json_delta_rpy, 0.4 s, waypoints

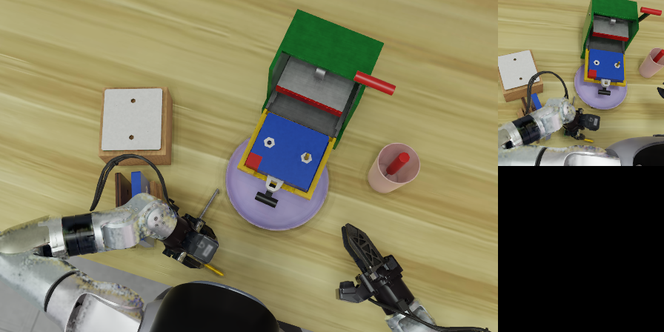R 226 -131 183, 63 77 0, 0 0 -100, 28. L 137 83 49, -9 -53 -85, 98 -19 1, 44. Camera 73 -18 978, 25 8 -97, 31 -95 0

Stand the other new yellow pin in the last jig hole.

{"right": {"position": {"x": 0.2, "y": 0.0, "z": 0.0}, "grip": 0.35}, "left": {"position": {"x": -18.0, "y": 5.6, "z": -9.8}, "rotation": {"roll": 4.6, "pitch": -0.4, "yaw": -1.0}, "grip": 0.53}}
